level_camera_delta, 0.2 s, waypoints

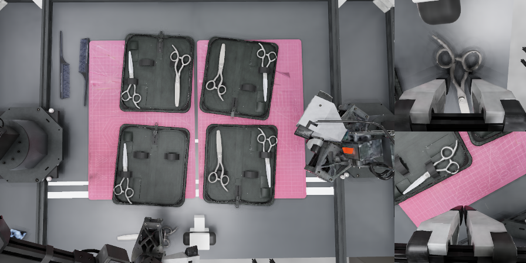R 262 567 7, -14 99 9, 52 0 86, 0. L -115 687 -259, -2 100 1, -11 1 -99, 23. Camera 700, 0 100 5, 100 0 0

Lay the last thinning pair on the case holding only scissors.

R500500500500500500500 L500493500500500499477
